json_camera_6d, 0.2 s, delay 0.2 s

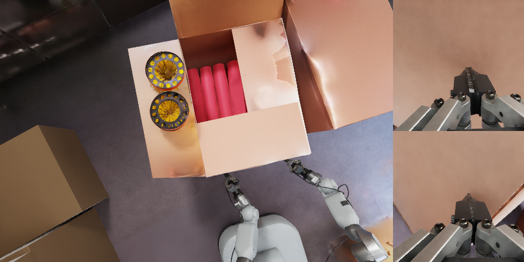R 539 161 1381, -68 -55 48, 50 -83 -24, 0. L 173 240 1362, -43 -79 43, 72 -59 -37, 0. Camera 1794, 0 -8 -100
{"right": {"position": [0.539, 0.161, 1.381], "rotation": [-0.535, -0.077, -0.841, 0.499, -0.832, -0.241], "gripper": 0.000}, "left": {"position": [0.173, 0.240, 1.362], "rotation": [-0.545, -0.154, -0.824, 0.720, -0.590, -0.365], "gripper": 0.000}}

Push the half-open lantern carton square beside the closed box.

{"right": {"position": [0.533, 0.156, 1.378], "rotation": [-0.538, -0.081, -0.839, 0.494, -0.836, -0.237], "gripper": 0.000}, "left": {"position": [0.137, 0.241, 1.362], "rotation": [-0.543, -0.157, -0.825, 0.718, -0.596, -0.359], "gripper": 0.000}}
